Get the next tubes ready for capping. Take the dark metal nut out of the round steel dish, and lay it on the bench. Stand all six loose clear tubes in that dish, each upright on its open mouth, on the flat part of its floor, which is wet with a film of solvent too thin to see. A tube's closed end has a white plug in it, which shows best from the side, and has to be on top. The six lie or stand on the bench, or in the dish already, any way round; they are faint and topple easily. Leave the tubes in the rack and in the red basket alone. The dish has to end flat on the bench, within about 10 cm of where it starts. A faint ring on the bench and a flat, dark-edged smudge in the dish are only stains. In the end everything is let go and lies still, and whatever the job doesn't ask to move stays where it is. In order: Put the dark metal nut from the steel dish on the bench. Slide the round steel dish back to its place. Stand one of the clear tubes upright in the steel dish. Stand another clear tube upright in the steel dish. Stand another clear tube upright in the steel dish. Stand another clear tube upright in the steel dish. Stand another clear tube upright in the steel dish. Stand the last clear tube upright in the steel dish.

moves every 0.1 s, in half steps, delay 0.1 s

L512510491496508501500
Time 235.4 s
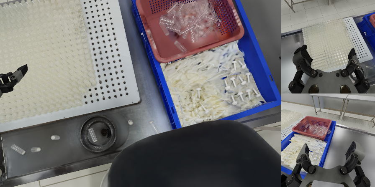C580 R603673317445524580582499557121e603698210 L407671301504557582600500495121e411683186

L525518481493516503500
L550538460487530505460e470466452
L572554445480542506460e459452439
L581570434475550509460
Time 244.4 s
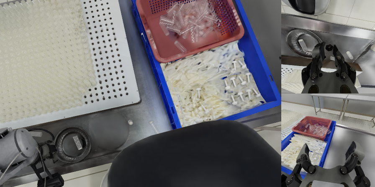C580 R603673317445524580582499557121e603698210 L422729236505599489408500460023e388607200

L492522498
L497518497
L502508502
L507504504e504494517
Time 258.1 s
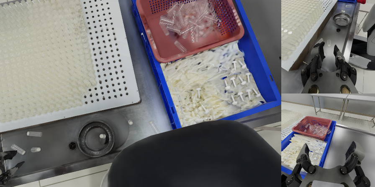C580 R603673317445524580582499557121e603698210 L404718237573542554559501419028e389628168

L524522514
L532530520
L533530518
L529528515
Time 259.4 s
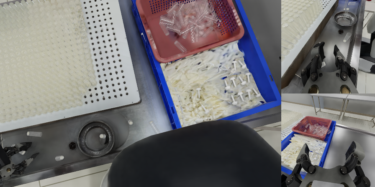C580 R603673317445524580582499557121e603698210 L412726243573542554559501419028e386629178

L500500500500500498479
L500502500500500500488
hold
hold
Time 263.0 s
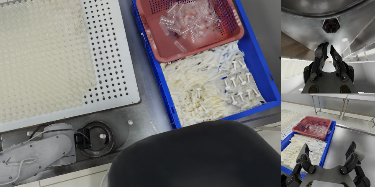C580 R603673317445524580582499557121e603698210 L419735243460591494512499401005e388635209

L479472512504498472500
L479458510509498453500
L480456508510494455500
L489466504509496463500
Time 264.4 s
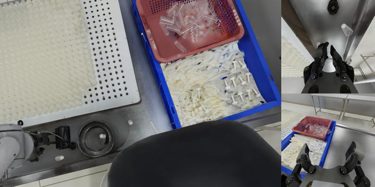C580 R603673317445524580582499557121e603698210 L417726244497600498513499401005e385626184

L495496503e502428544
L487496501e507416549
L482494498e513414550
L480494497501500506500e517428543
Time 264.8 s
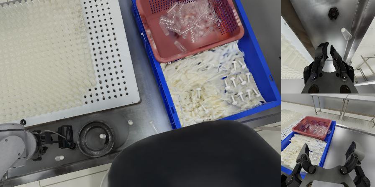C580 R603673317445524580582499557121e603698210 L418727245498600499512499401005e386616192

L488498497e517440541
L489498493e521444542
L487498493e525444543
L485496494e529446544
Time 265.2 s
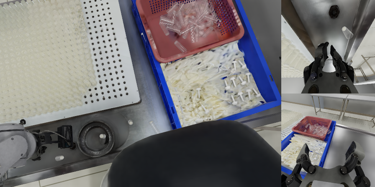C580 R603673317445524580582499557121e603698210 L418727246497600500512500401005e389605200

L490498498e535444551
L492498500e542442559
L494498501e549444565
L494498501e552446567
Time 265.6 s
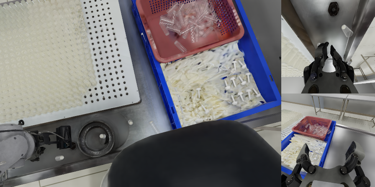C580 R603673317445524580582499557121e603698210 L417726245496600499512499401005e394596209

L496500499e558452569
Le562456570
Le566460571
Le568464569
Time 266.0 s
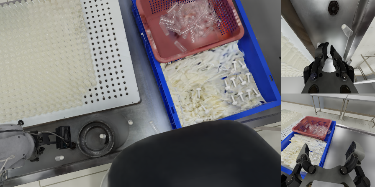C580 R603673317445524580582499557121e603698210 L417726245496600499513499401005e402589218

Le573470568
Le575474568
Le579480567
hold
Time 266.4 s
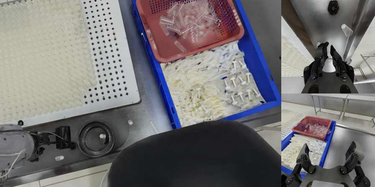C580 R603673317445524580582499557121e603698210 L416726244496600499513499401005e412585228

hold
L503500505
L501500504
hold
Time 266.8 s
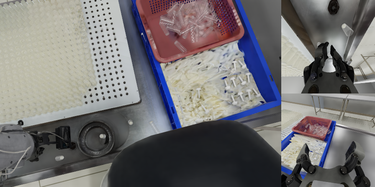C580 R603673317445524580582499557121e603698210 L416726245496600499512499401005e416584232

hold
hold
hold
hold
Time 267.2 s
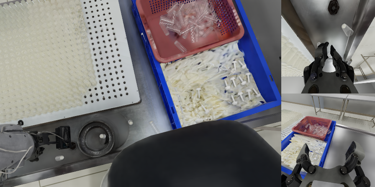C580 R603673317445524580582499557121e603698210 L416726245496600499512500401005e418583233

hold
hold
L503496497501502488519
L506494493504504474519
L505488489507506450512
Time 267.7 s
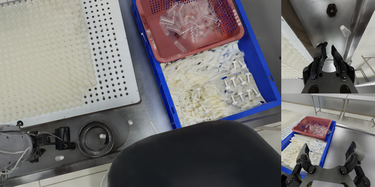C580 R603673317445524580582499557121e603698210 L418726244503600499511499401016e416584231

L506482481508510430500
L499482479505508423500
L499484477503508423500
L500486475501508422500
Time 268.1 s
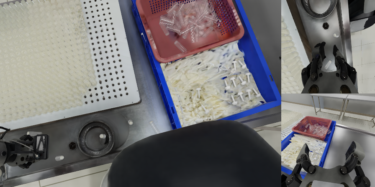C580 R603673317445524580582499557121e603698210 L422721240553585501502500400023e402592221

L504486474500510420500
L501494480500508438500
L500502484497504458500
L502502492499504479500
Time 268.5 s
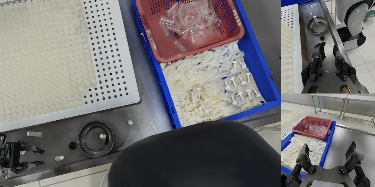C580 R603673317445524580582499557121e603698210 L423717236588547497496501400023e391613218

L499506496e495516493
Le496502489
hold
hold
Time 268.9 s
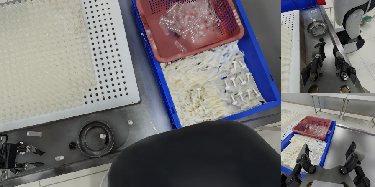C580 R603673317445524580582499557121e603698210 L423717235591542496495501400023e390619218

hold
L506506499
L513510499
L529518498
L539528501
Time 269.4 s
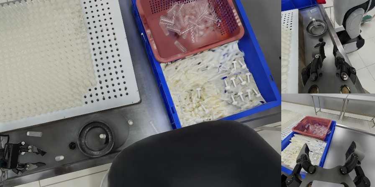C580 R603673317445524580582499557121e603698210 L425719235590543495495501400023e390619218

L541526499e497518495
L537524498e495516493
L525514500
L516508500
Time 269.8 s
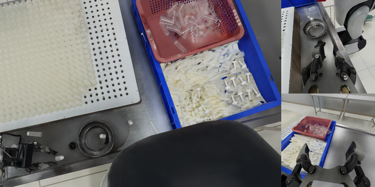C580 R603673317445524580582499557121e603698210 L432725235590543495494501400023e390622218

L508504502
L504500501
hold
hold
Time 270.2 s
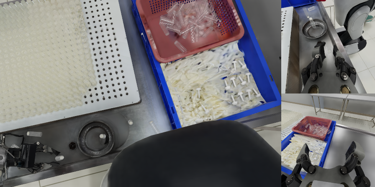C580 R603673317445524580582499557121e603698210 L433725235590543495495501400023e390623218

L502500502500498500484
L502500502500498500484
L502498500500500500491
L500500500500500500494
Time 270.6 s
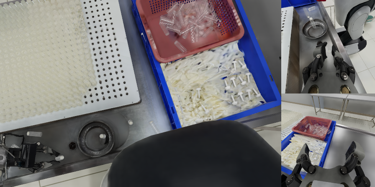C580 R603673317445524580582499557121e603698210 L433725235590543496495501400014e390623218

L500500500500500500494
L500500500500500500494
L498494500500500502490
L498488500501500504490
L495482505500498525490
L490480508500494545490
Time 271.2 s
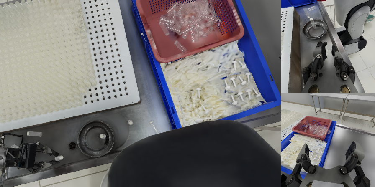C580 R603673317445524580582499557121e603698210 L433725235588547496495500400014e390619216

L486480515505494561490
L484490517504492573490
L482494516500492578490
L480500514499494578490
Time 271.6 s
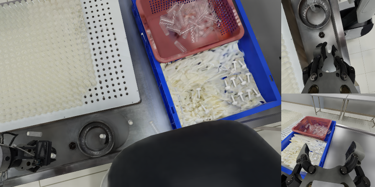C580 R603673317445524580582499557121e603698210 L429725237561579500501500400014e393599210

L480508514496494579490
L483512512494494579490
L486520509492496580490
L488528506490496580490
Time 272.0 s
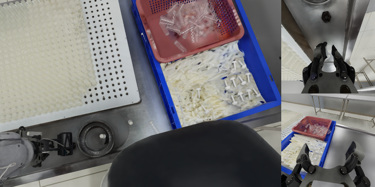C580 R603673317445524580582499557121e603698210 L419727242496600501510501401014e406588222

L502532502489498557490
L508536500490500537490
L502528500496500518490
L506522499
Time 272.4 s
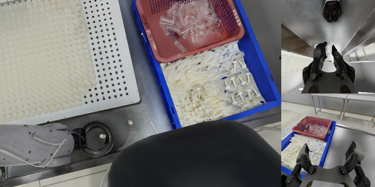C580 R603673317445524580582499557121e603698210 L417732243459591494513500401014e417599244

L502512500
L502506502
hold
hold
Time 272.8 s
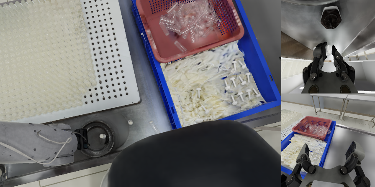C580 R603673317445524580582499557121e603698210 L417734242458590494513499401014e418602246

hold
hold
L502502500500502500514
L502500500500500500511
L500500500500500500508
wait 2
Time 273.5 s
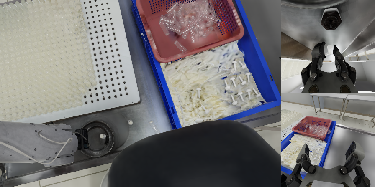C580 R603673317445524580582499557121e603698210 L418735243458591494513499401024e418602246

hold
L500492500500500500510
L500484500500498500510
L495466493502482490506
L491454488504468481500
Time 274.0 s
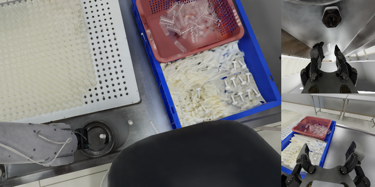C580 R603673317445524580582499557121e603698210 L418732242460591493515499401033e416599242

L483448486513442468494
L480448481520422459494
L479458483521410470500
L481468485519404482500
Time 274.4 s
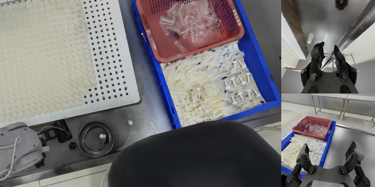C580 R603673317445524580582499557121e603698210 L415723238486598489557499418028e403589219

L484482488510402492500
L486490489504398499500
L486492489500400500500
L489494485500400498500
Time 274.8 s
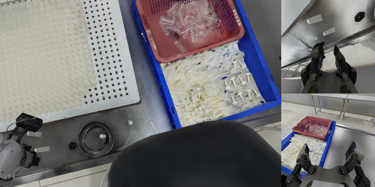C580 R603673317445524580582499557121e603698210 L412720235498600491598500478028e397588202

L488496491500400500500
L491496494498400498500
L495502505495400495500
L497508514490400491500
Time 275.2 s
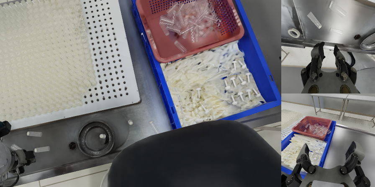C580 R603673317445524580582499557121e603698210 L410719232506599490586500551028e394593191

L500514525489402483500
L503516531492404480500
L501516531494408480500
L502514529497412479500
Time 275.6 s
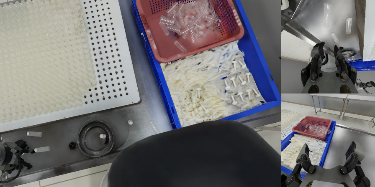C580 R603673317445524580582499557121e603698210 L410721235522597491537500593028e389604185

L497512520499436485500e502496502
L495508511500460492500e504482511
L498504500499482496500
L499502496
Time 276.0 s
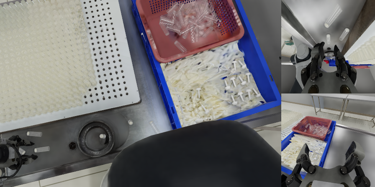C580 R603673317445524580582499557121e603698210 L411723241534594505488499599028e389605183

hold
hold
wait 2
L502508500
L502516500
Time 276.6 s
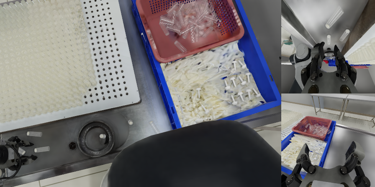C580 R603673317445524580582499557121e603698210 L410724240534594505487499599028e389605184

L500530500
L500542500
L500542498e489540504
L500538500e493536503
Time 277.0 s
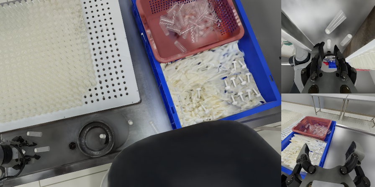C580 R603673317445524580582499557121e603698210 L411730240535594505487499599028e387612183

L498526500
L500516498
L498508500
L498504500
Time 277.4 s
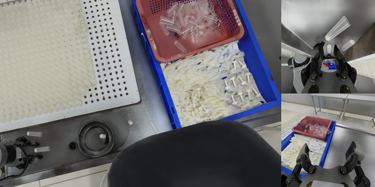C580 R603673317445524580582499557121e603698210 L411735240535594505487499599028e386616183

hold
hold
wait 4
L500500500500498500479
L500500500500498500479
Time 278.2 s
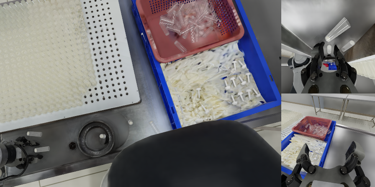C580 R603673317445524580582499557121e603698210 L411735240534594506487499599023e386617183

L500500500500500500489
L500500500500500500495
L500500500500500500495
L500500500500500500495
L502492500500502502490
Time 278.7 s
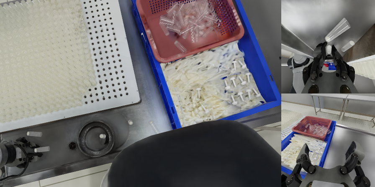C580 R603673317445524580582499557121e603698210 L411735240534594506487499599013e386617183

L502484500499504504490
L507476495498524516490
L510472492500542529490
L523472497506564538490e509450539
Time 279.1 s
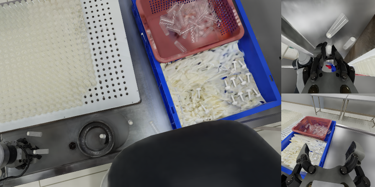C580 R603673317445524580582499557121e603698210 L411732239526597500499500600013e387612185

L528476494510580545490e512444554
L540480497514592538490
L544480506514596528490
L543478518514598520490e532438573
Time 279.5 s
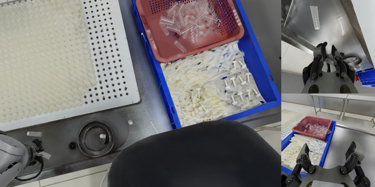C580 R603673317445524580582499557121e603698210 L415727240496600504556499583013e390602194

L544478524512600511490e545430580
L537478525512600509490
L535478527513600507490
L533480524513600505490
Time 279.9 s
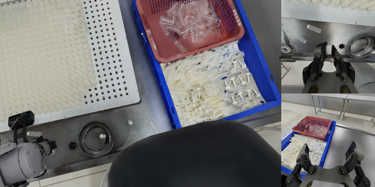C580 R603673317445524580582499557121e603698210 L423722247497598520597498522013e398590207

L531480526514600503490
L531480526515598499490
L528478531515596495490
L533480526519590488490
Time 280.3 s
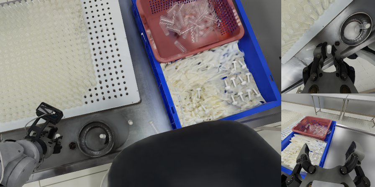C580 R603673317445524580582499557121e603698210 L433718253517595527586499449013e406582215

L538484523521586482490
L557500495529560462490
L577510477539538439490
L588522446535518426490
